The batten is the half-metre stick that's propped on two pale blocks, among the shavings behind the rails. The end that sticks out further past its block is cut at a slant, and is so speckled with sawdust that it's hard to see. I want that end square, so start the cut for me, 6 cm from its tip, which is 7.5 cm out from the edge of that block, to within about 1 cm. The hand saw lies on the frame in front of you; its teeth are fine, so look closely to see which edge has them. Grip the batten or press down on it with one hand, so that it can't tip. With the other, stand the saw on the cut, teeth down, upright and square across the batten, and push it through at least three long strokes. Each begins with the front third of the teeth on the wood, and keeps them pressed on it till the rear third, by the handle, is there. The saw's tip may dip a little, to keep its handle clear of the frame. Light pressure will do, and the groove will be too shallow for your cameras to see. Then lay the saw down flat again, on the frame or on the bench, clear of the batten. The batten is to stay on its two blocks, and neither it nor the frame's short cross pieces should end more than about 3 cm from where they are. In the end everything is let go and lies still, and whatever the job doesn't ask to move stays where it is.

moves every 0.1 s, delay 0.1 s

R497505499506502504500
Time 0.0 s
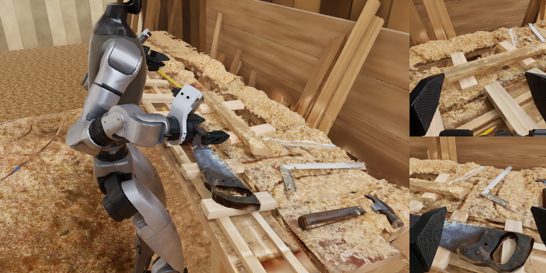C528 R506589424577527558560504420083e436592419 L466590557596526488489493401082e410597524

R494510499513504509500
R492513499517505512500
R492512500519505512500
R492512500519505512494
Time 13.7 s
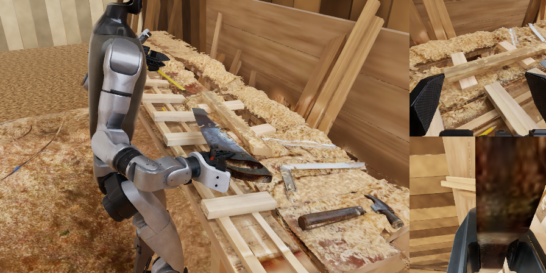C528 R519610435581512557491599493017e447599424 L466590557596526488489493401082e410597524

R507483504502501494490
R502492502502500497490
R502494502
R502493502
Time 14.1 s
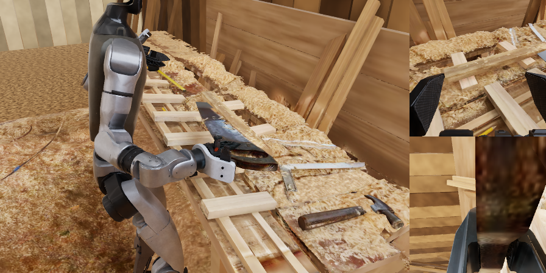C528 R521607435582509556494600493017e448599425 L466590557596526488489493401082e410597524

R502493502
R502494501
R502493501501499497490
R502493501
R501494502
R501495501
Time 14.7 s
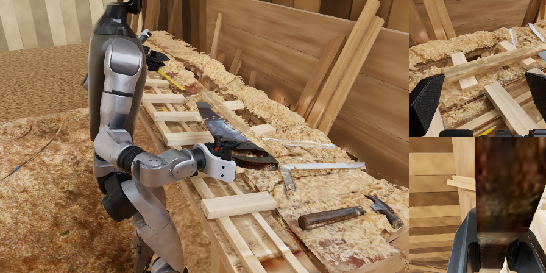C528 R521607435582509556494600493017e448599425 L466590557596526488489493401082e410597524

R501495501
R501495501
R502496501
R502496501
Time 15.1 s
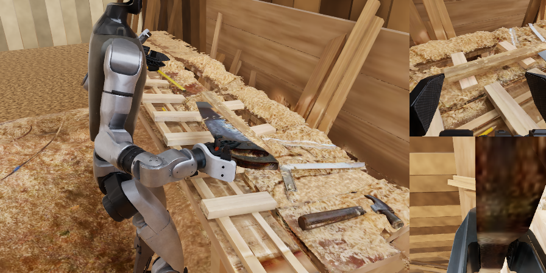C528 R521607435582508556495600493017e449599425 L466590557596526488489493401082e410597524

R501496501
R501496501
R501495501
R501495501
R501495501
R501495501
R501495501
R501495501
R501495501
R501496501
R501497501
R501498501
R501498501
R510488508498497494490
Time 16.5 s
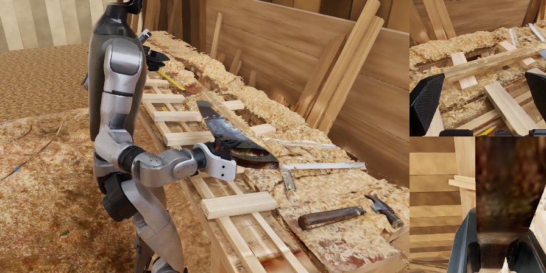C528 R521606435582507556496600494017e449599425 L466590557596526488489493401082e410597524

R519479515496494489490
R520478516495493488490
R519479516494494488490 Le488492500
R519477517493494487490 Le486490500
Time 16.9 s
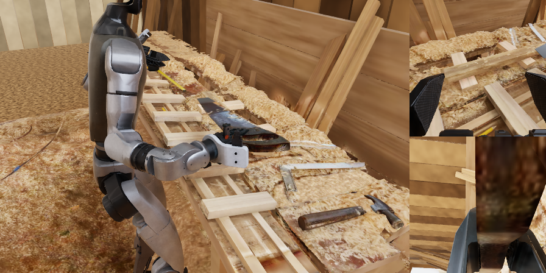C528 R527599440579500562508599490017e455599424 L466591557596526488490493401082e410597524

R517478516494494488490 L501498498
R516475517494494487490 L502497499
R516473518494494487490 L501498499
R514475516495495488490
